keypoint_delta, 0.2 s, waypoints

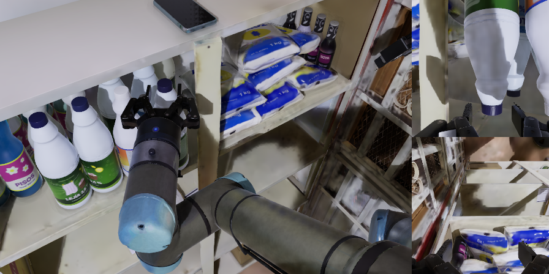R 423 493 691, -25 88 41, -85 0 -53, 87. L -81 464 541, -1 5 100, -100 0 -1, 55. Camera 712, 0 74 67, 100 0 0

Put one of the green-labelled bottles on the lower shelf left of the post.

L501499512493502499502502501
